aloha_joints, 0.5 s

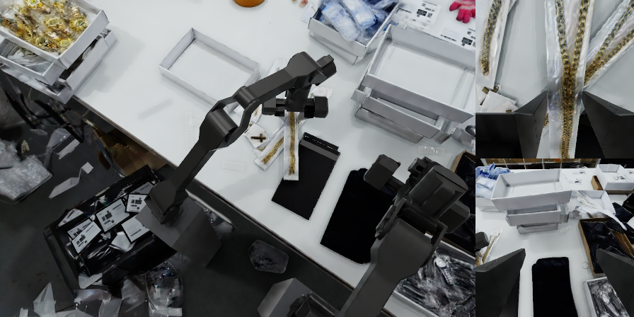R joints -1 69 75 -44 0 0, 353 -234 294, 79 -1 -62, -1 -100 0, 86. L joints -15 139 125 -78 0 -49, 443 106 40, -5 0 -100, 55 -83 -3, 39. Camera -37 -82 1001, 27 23 -93, 60 -80 -3
[-0.269, 2.433, 2.176, -1.362, 0.008, -0.854, 0.45, -0.010, 1.208, 1.309, -0.767, -0.007, 0.003, 1.00]

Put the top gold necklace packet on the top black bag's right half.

[-0.347, 2.420, 2.162, -1.355, 0.007, -0.848, 0.33, -0.010, 1.208, 1.309, -0.767, -0.007, 0.003, 1.00]
